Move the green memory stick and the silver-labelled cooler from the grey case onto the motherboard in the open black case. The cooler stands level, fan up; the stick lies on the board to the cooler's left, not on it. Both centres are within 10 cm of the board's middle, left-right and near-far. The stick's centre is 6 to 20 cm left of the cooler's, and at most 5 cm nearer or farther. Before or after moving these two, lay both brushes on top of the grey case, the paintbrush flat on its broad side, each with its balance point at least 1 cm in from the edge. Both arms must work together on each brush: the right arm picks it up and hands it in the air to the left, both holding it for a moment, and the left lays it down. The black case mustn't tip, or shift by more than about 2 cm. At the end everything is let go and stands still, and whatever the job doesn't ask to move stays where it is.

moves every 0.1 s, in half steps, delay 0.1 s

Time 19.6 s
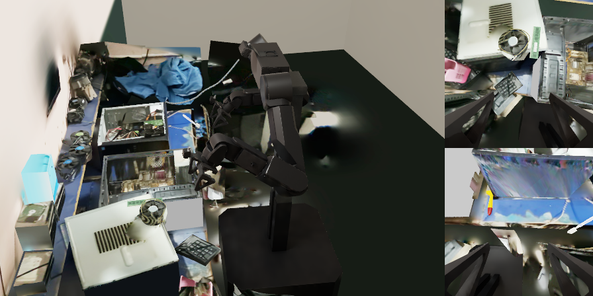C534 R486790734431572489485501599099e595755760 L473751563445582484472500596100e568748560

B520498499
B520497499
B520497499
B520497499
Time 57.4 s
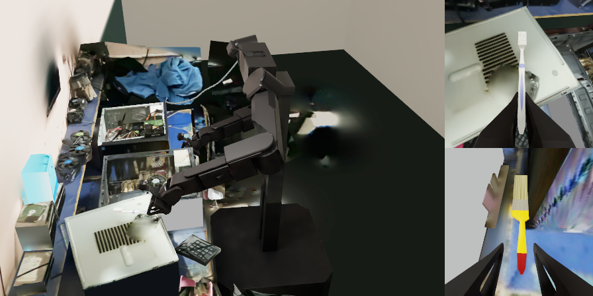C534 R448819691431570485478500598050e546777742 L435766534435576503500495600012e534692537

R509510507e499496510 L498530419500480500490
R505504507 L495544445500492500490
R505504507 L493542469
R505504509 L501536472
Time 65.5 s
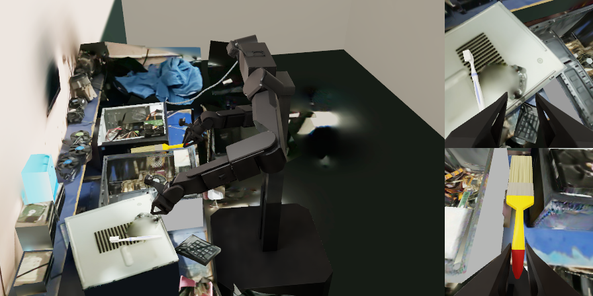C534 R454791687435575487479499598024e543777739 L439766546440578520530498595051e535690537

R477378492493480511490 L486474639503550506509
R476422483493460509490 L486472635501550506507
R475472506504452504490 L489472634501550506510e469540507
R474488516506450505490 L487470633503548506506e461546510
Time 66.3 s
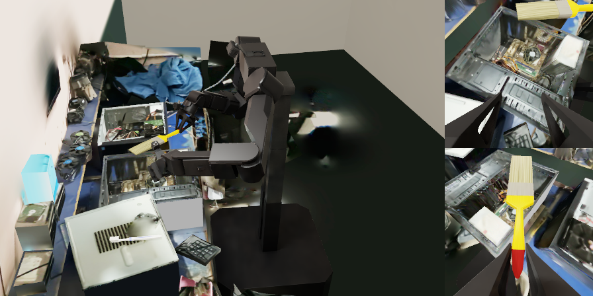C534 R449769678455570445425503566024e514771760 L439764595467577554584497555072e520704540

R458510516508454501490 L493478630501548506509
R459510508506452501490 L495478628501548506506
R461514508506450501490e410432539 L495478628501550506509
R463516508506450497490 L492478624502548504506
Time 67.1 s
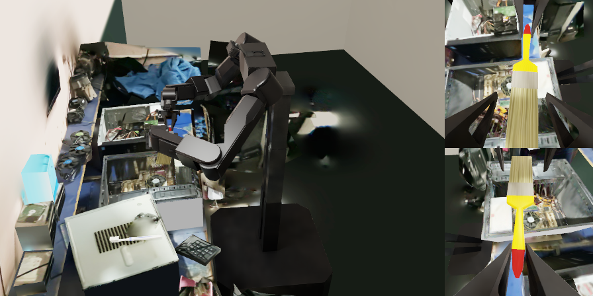C534 R437769676502571430400499496024e480749771 L437761639497577563600499505087e491716556

R501508506 L500486504
R505508507 L500486502
R505506507 L500486502
R505506507 L500490502
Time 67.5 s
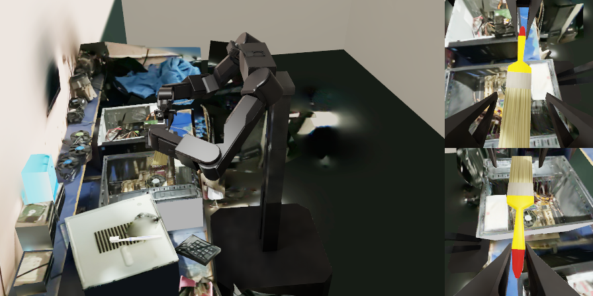C534 R435769677502571430400499496024e478747771 L437761640497577564600499506087e491716557

R506506505 L502492502
R504506502 L502494502
R504504502 L502496502
R504502502
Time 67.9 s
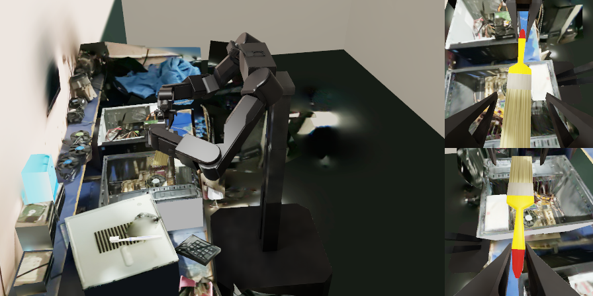C534 R436769677503571430400500496024e478747771 L437760640497576564600500505087e491716557

hold
hold
hold
hold
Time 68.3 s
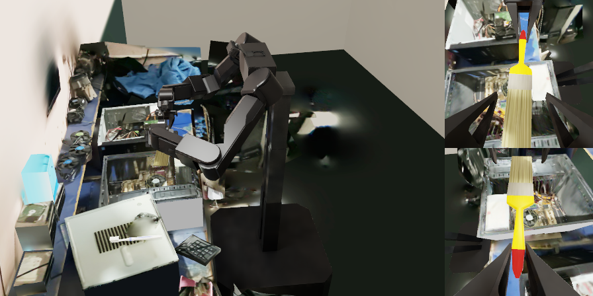C534 R436770677503571430400500496024e478748771 L437760641497576564600500505087e490717557

hold
L494518516498504500500
L491540531498508500500
L491556535498508500500
L494560523
L495548506
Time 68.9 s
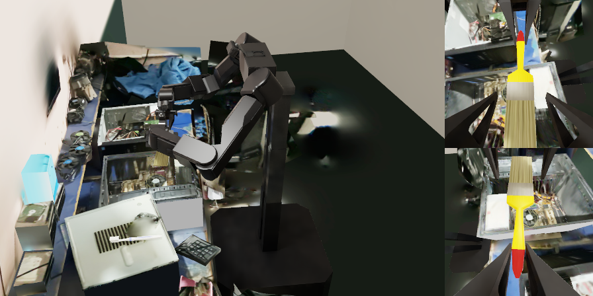C534 R436770677503572430400500496024e478747771 L437765646499576565600502500087e488720561

L496536502
L496520502
L496512500
L494508495
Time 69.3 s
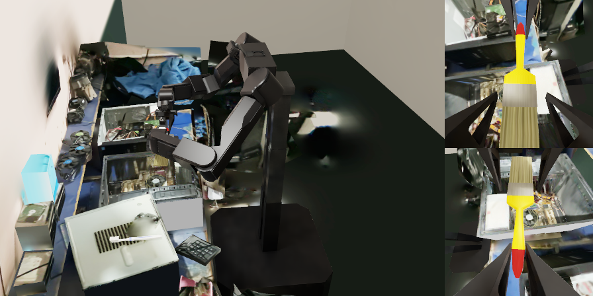C534 R436770677503572430400500496024e478747771 L437770648500577564600500500087e487723563

L494508495
L494508495
L494506495
L498504498
hold
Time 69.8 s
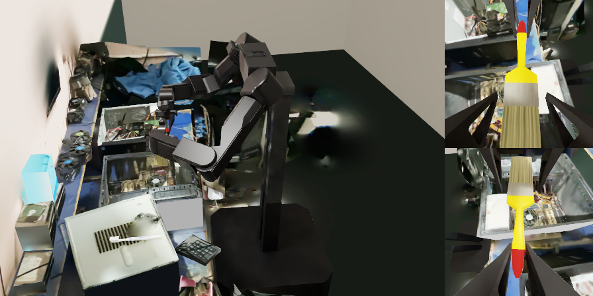C534 R436770677503572430400500496024e478747771 L436771647499577564600500501087e487723563

hold
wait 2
L500500500500500500460
L500500500500500500460
L500500500500500500470
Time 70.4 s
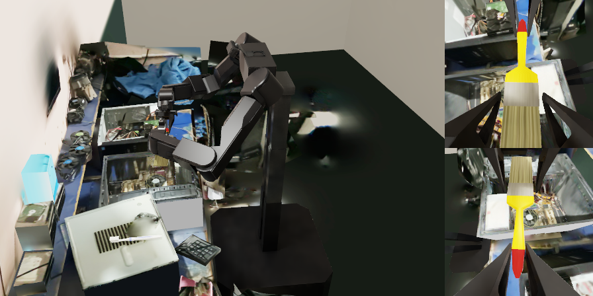C534 R436770677503572430400500496024e478747771 L436771647499577564600500501067e487724563

L500498500500500500485
L500498500500500500485
L500498500500500500485
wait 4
R498498500500500500529
R500498500500500500529
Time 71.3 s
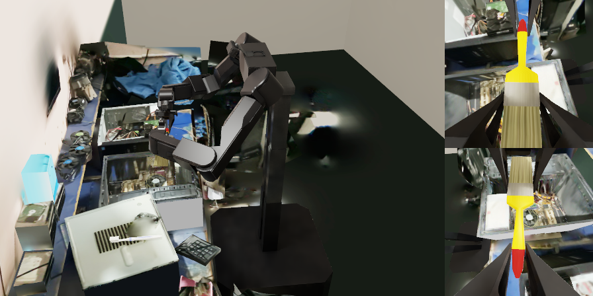C534 R436770677503572430400500496025e478747771 L436771647499577564600500501059e487724563

R500498500500500500525
R500498500500500500506
hold
hold
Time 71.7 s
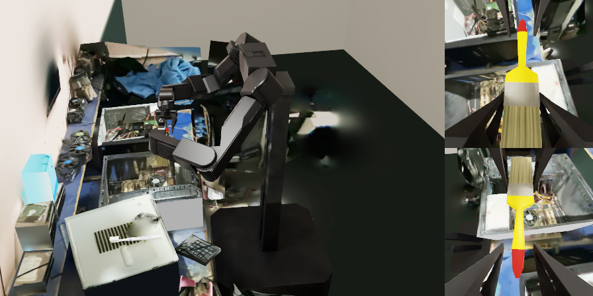C534 R436770677503572430400500496050e479747772 L436771647499577564600500501059e488723563

hold
R497474526 L503498472
R497450554 L504498442
R500450582 L492490403498482500490
R503454587501500506500 L478480373498462500490
R514466584501500506500 L477466363500452500490
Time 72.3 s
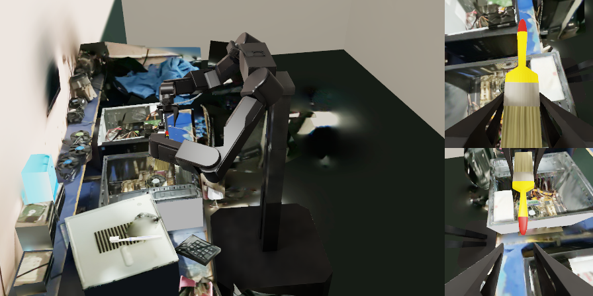C534 R438765688506571430400504496050e481742780 L436771636496577564600500506059e493721558

R524484583 L477460363500448500490
R534492584 L478462373500446500490
R538502586 L477468381500446502490
R521496552 L480478396500448500490
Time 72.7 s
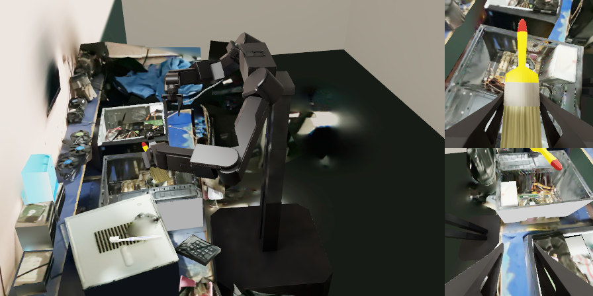C534 R443762705504572431400501495050e489735792 L429766609472577557589499545059e507713547

R506494519 L479482404500448500490
R503492492 L475484409500448500490e544494486
R503494490 L475488409502448498490e537498490
R503494490 L473488411504448500490
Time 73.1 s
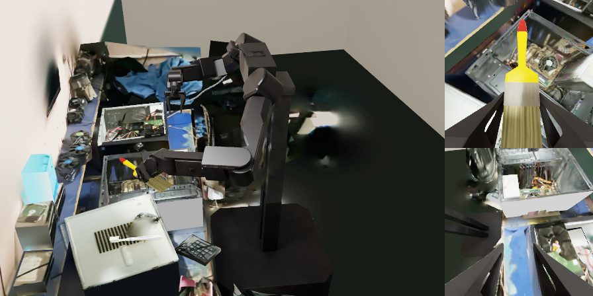C534 R444762711503573432400501497050e493732797 L423765588453578542564498577059e517711543

R503494492 L472488401500446500490
R502496496 L472488397500444500490
L472492397500444498490
L472494397500446498490
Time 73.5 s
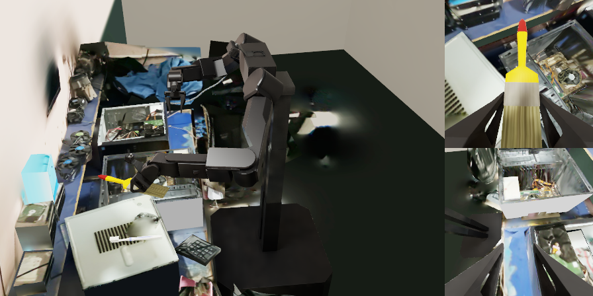C534 R444762710503573431400501496050e493733797 L417764570441578521530497595059e520711542

L468492398502444500490
L471500411502452500490
L471510429502464500490
L478522442502480502490e483526512
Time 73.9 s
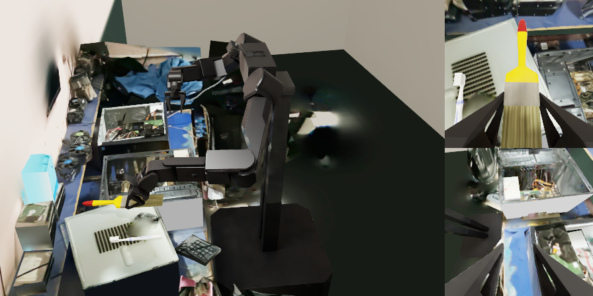C534 R444762710503572431400501496050e493733797 L414767551440580499494497600059e518713543

L479524448500492504490e487522511
L490528457502494502490
L501538466
L502526482
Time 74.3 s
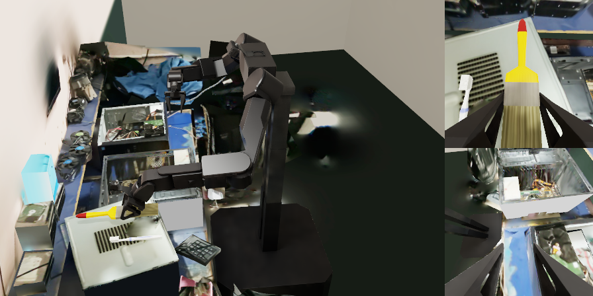C534 R444762710503572431400501496050e493733797 L410772543438579496489496599059e516717545

L501520492
L500510498500500500526
L500504498500500500526
L500500498498500500521
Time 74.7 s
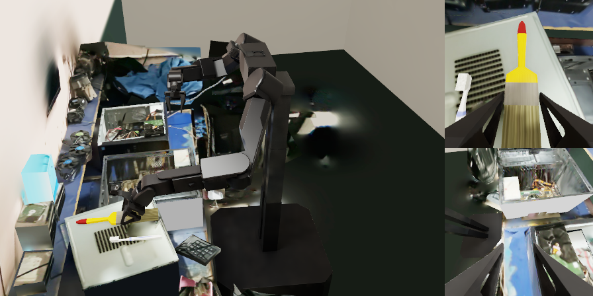C534 R444762710503572431400501496050e493733797 L410775541438579496488496599073e515718545

hold
hold
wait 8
L508462501
L518424502
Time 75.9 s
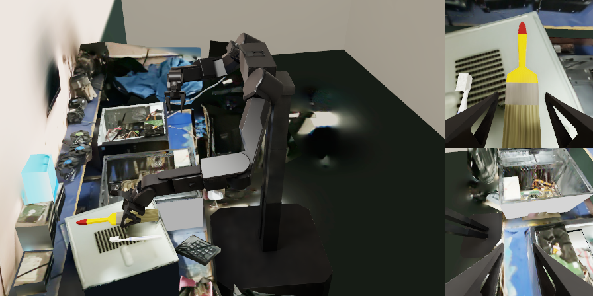C534 R444762710503572431400501496050e493733797 L410775541439579495487497599084e516717545

L540394502
L563382492499502506500
L579390492
L580400500
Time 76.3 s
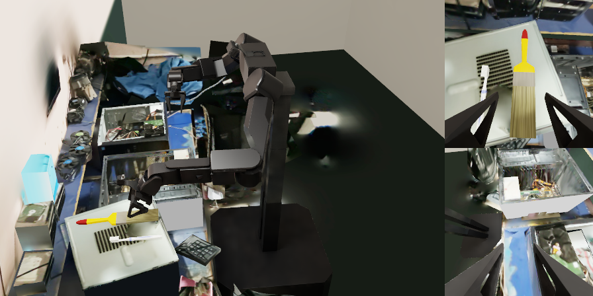C534 R444762710503572431400501496050e493733797 L420760539440580495486496599084e525709540

L545432508500504504500
L515464510498504504500
L497488514
L497494514
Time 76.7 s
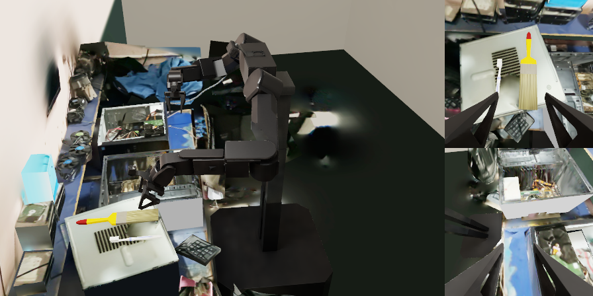C534 R444762710504572431400501496050e493733796 L429750537439579493485498599084e535699537

L499494510
L499492508
L499494506
L498492502
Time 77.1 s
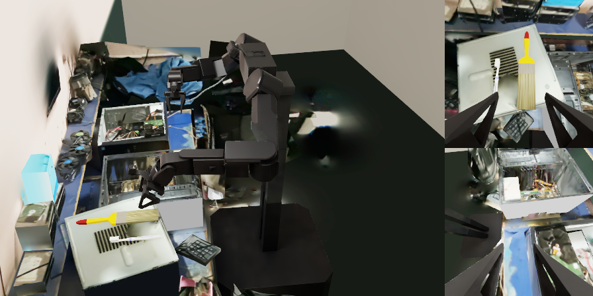C534 R444762709504572431400501496050e493733796 L429750538439579494486497599084e535700537

L500494500
L500496500
hold
hold
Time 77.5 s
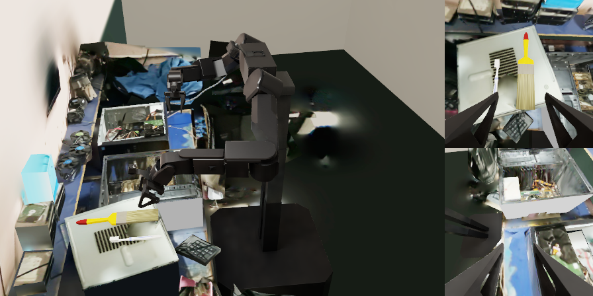C534 R444762709504572431400501496050e493733796 L429750539439579494486497599084e535700537

hold
hold
hold
hold
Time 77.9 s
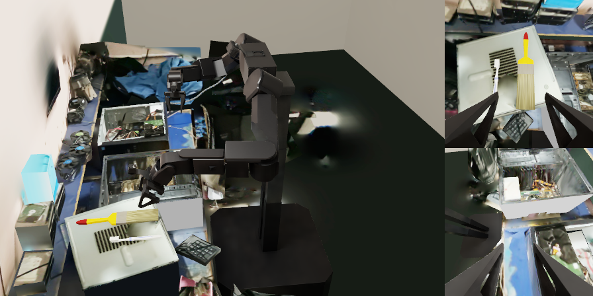C534 R444762709504572431400501496050e493733796 L429750539439579494487497599084e535700537

hold
hold
hold
hold
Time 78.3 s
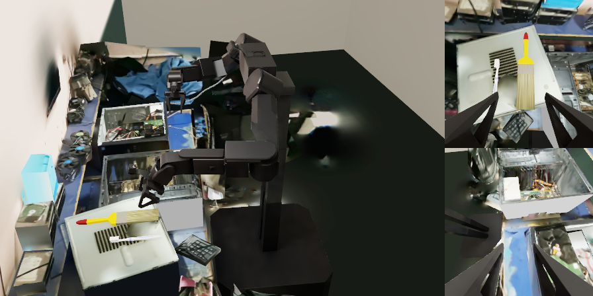C534 R444762709504572431400501496050e493733796 L429750539439579494487497599084e535700537

hold
hold
hold
hold
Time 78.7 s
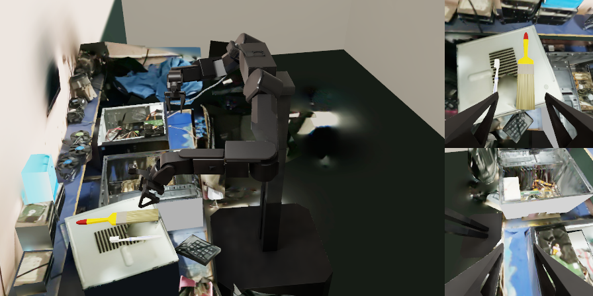C534 R444762709504572431400501496050e493733796 L429750539439579494487497599084e535700537

done
